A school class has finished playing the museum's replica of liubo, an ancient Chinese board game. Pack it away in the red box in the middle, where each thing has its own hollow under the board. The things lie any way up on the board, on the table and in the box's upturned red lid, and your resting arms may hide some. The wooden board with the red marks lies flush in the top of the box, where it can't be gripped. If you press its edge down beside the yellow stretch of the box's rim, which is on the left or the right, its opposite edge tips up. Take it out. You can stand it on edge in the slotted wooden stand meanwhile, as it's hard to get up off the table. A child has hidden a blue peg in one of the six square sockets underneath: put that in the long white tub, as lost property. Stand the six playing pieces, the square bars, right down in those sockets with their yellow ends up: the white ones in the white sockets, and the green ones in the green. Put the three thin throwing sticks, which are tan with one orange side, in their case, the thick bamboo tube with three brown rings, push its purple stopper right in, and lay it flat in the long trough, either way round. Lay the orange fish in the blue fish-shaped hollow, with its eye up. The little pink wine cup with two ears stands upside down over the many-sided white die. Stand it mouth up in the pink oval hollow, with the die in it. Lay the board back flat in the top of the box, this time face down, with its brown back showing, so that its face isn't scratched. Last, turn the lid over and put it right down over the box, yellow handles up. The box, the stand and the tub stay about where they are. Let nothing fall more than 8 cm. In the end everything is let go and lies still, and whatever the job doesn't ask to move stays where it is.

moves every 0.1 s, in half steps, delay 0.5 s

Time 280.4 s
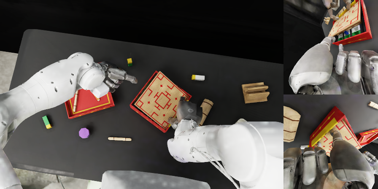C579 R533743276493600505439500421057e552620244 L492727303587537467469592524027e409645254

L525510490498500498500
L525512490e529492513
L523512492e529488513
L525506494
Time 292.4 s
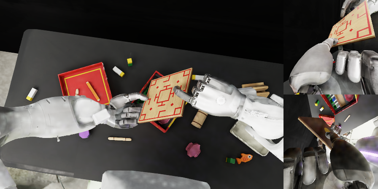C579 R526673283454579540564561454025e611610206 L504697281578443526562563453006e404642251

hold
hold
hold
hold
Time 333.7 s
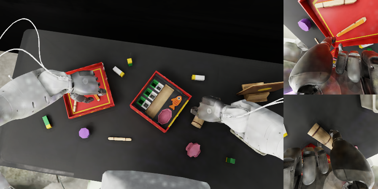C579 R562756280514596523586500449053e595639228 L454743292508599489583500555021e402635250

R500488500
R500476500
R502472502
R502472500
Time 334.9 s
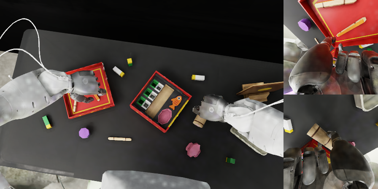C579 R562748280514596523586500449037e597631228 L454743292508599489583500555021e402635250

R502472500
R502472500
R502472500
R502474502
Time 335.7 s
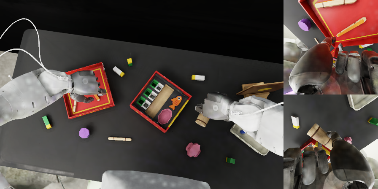C579 R562736280514596523586500449037e598622225 L454743292508599489583500555021e402635250

R498500498500502502490e502500500
R491500497499504504490e502502498
R482498499498510511490e504506497
R471498497496514515490e506510497
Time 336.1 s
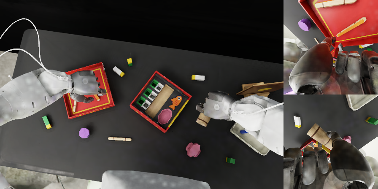C579 R562733280514596523586500449037e599620224 L454743292508599489583500555021e402635250

R463496496495518519490e507514495
R457494497492524524490e509516494
R451492498491528528490e511518492
R449488499489530530490e511520492
R447484501487534533490e512522490
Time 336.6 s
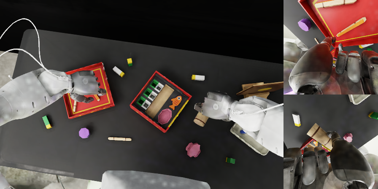C579 R559733280509597521583504445037e599621224 L454743292508599489583500555021e402635250

R448480503486538535490e514524487
R452480502484540537490e514524485
R456476505480542538490e514526485
R459474507478544540490e515526483
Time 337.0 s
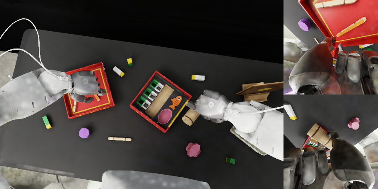C579 R549731279494599515570514430037e601624223 L454743292508599489583500555021e402635250

R465474508476546541490e515526481
R471472509473546541490e517526479
R477472510470546540490e516526477
R485474509468546540490e516524477
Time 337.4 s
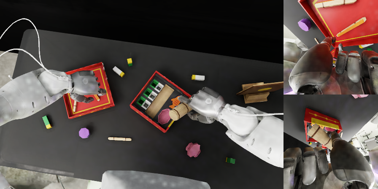C579 R538727280471595508541520411037e604629220 L454743292508599489583500555021e402635250

R491476506466546540490e516524475
R495478505466544538490e516524475
R498480502464542539490e514522473
R502484500462542539490e514520473
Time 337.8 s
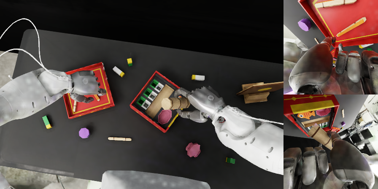C579 R530720282445583506504509400037e607634216 L454743292508599489583500555021e402635250

R504486497462540537490e514520473
R505486495464536537490e511518472
R507488491464534537490e511516472
R506488489461532535490e511514472
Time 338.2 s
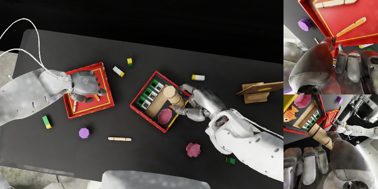C579 R528715284425565509472480406037e611639211 L454743292508599489583500555021e402635250

R506490489463528533490e510512474
R504490485465526532490e510510474
R501488484467524530490e508508476
R504490485470520527490e508508476
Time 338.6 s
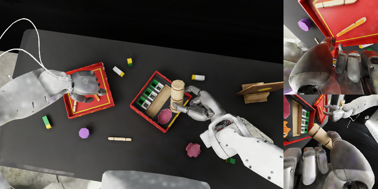C579 R528711283411543518458441431037e614643205 L454743292508599489583500555021e402635250

R504490485472518527490e507506479
R501490484474516525490e507504481
R500490486477512520490e505504483
R500490488481510517490e504504485
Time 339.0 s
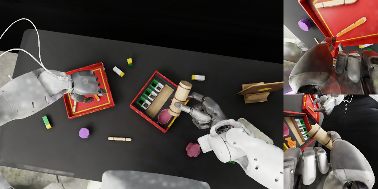C579 R529708280407528526463419455037e615645200 L454743292508599489583500555021e402635250

R498492490484510515490e504502487
R499494492486508513490e502502489
R501494494490504510490e503502491
R501498496495502505490e501500496
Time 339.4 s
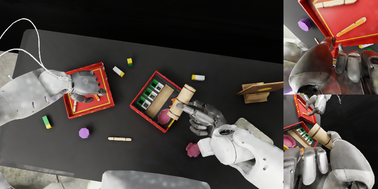C579 R529706277407516533476406477037e617647196 L454743292508599489583500555021e402635250

Re500500498
hold
hold
hold
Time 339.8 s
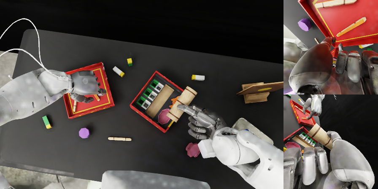C579 R528704275408510537485402489037e617647193 L454743292508599489583500555021e402635250

hold
R498500500498502502490e500502500
R492504499493504507490e498510500
R485510496486508513490e494520501
R479516495479512520490e492528501
R472520493472516525490e488538500
R468524491467518530490e485546496
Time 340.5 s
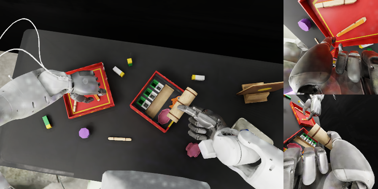C579 R528704275408509538487401491037e618648193 L454743292508599489583500555021e402635250

R465528488459520535490e483552493
R465530484454524540490e479556485
R464530480450526543490e476562478
R466532477447526546490e473564470
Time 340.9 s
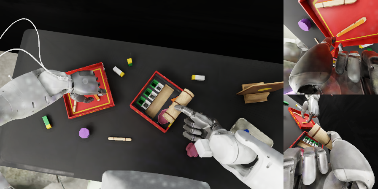C579 R525705274410503544498400504037e616652193 L454743292508599489583500555021e402635250

R469532475443526548490e469564463
R475530474441528549490e468560455
R481528471442528551490e465556449
R487526472444528550490e464550443
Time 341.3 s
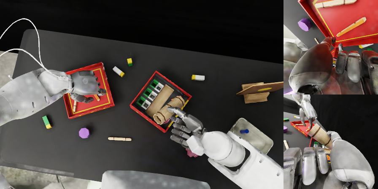C579 R518710272419496559528409532037e612663190 L454743292508599489583500555021e402635250

R493524473446528550490e463544439
R502524475451526547490e463538439
R508522474455524544490e465530439
R510518476460524539490e468522445
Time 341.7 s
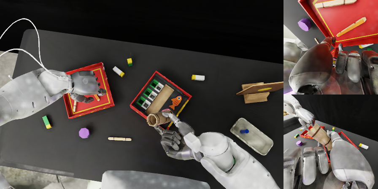C579 R513716268435498576564445554037e606676182 L454743292508599489583500555021e402635250

R513518480467520534490e473516450
R515516483474516529490e477510459
R512510488481512521490e483506470
R507506493488508512490e491504483
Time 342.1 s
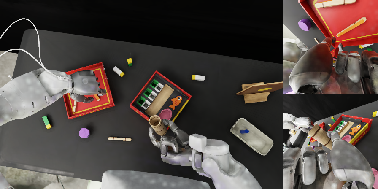C579 R512721263450508586586494550037e598685170 L454743292508599489583500555021e402635250

R502502498495504505490e497502492
hold
hold
hold
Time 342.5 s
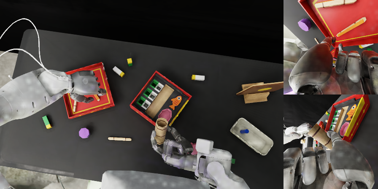C579 R516724259460518590590524536037e593688161 L454743292508599489583500555021e402635250

hold
L500512500
L500524500
L502528498
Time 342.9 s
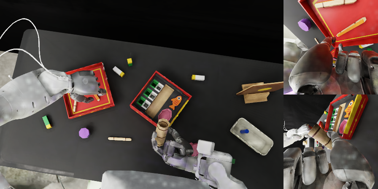C579 R516724258461520590590529533037e592688159 L454743292508599489583500555021e402636250

L502528498
L502518500
L500518500
L500522500
L502518498
L502510500
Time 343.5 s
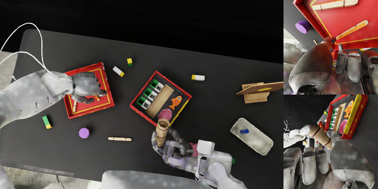C579 R516724258461520590590529532037e592688159 L454748292508599489583500555021e404638251

L500504502500500500488
L500502500500500500488e509496505
L500500500500500500495e507494505
hold
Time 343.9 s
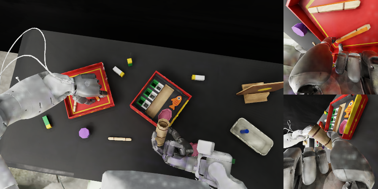C579 R516724258461520590590529532037e592688159 L454752291508599489583500555021e406641252

hold
hold
L500504500
L500508500
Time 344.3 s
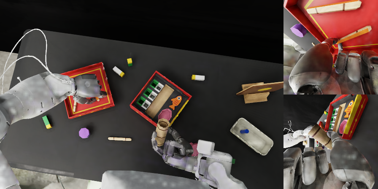C579 R516724258461520590590529532037e592688159 L454753291508599489583500555009e407642253

L500506500500500500491
L500502500500500500491
L500502498500500502494
L500502498500500502494
L500502500500500500494
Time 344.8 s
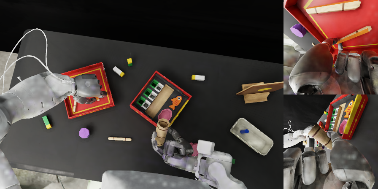C579 R516724258461520590590529532037e592688159 L454753292508599489583500555009e407642253

L498490500
L498478498
L498470500
L500470502
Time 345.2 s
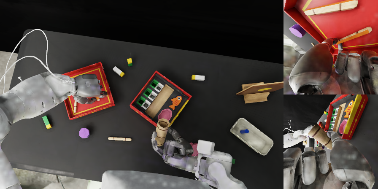C579 R516724258461520590590529532037e592688159 L454754292508599489583500555009e407642253

L500472502
L498472500
L498476500
L498476500
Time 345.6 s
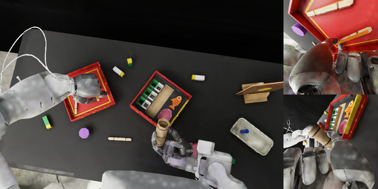C579 R516724258461520590590529532037e592688159 L454751291508599489583500555009e406640253

L500474500e498476498
L500472500e500474498
L500470502
L498472502
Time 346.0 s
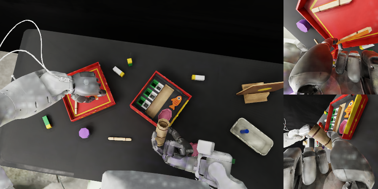C579 R516724258461520590590529532037e592688159 L454745291508599489583500555009e404635251

L500472500
L500476500
L500476500
L500474500
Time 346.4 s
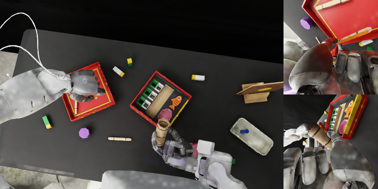C579 R516724258461520590590529532037e592688159 L454739291508599489583500555009e403631251

L498472500
L498472500
L500472500e499476494
L500470500e499476494
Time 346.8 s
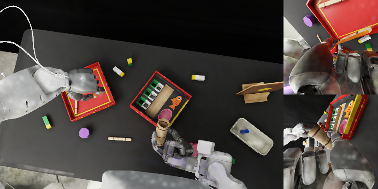C579 R516724258461520590590529532037e592688159 L454734291508599489583500555009e401627249

L500474502
L500488500
hold
hold
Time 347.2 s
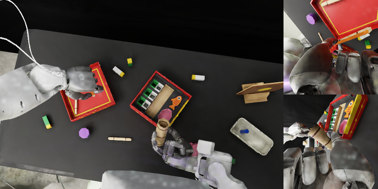C579 R516724258461520590590529532037e592688159 L454728291508599489583500555009e399624247

hold
L506500499498498498494e500502502
L528500495495494493494e503510504
L557500490489490486494e503520508
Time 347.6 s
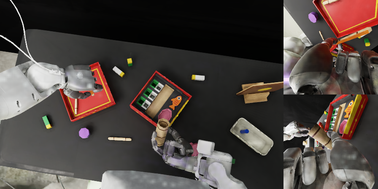C579 R516724258461520590590529532037e592688159 L454724291508599489583500555009e399621246

L582496484484484478494e506530511
L600492477477480471494e506538511
L613486473470476467494e506546511
L621478469463472464494e508552511
L621470469459470460494e507558507
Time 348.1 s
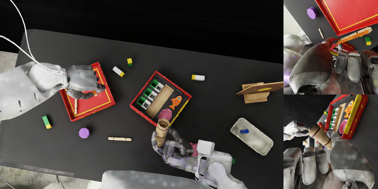C579 R516724258461520590590529532037e592688159 L460724291514598486581497559009e399623247

L617460470453470459494e505562503
L609452471447470460494e504564499
L595446476443470461494e503564493
L580440482441470461494e500564488
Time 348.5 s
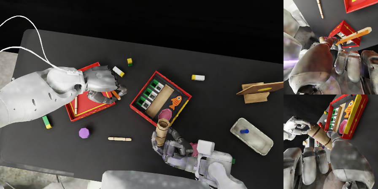C579 R516724258461520590590529532037e592688159 L481721286537589473569493572009e400631248

L565438491441472461494e499562484
L550440498441476461494e501560480
L535444502443480465494e498556478
L521448507448484468494e498548476
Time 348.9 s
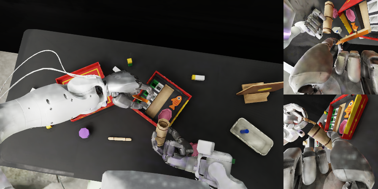C579 R516724258461520590590529532037e592688159 L505711281569559458550504587009e401644249

L510454510453486472494e496542476
L502462514459488474494e496536476
L498472513468490479494e497528480
L495480509477494486494e498520486
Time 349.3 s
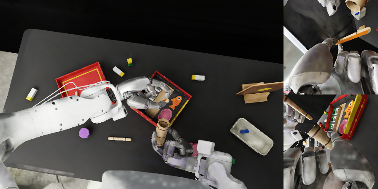C579 R516724258461520590590529532037e592688159 L518697280589516457537531587009e401656245

L497488505486496492494e499512492
L498498502495498497494e499504496
hold
hold
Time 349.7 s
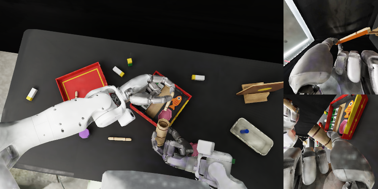C579 R516724258461520590590529532037e592688159 L520687283593484466537551578009e401664241

hold
hold
L499508492
L498518486
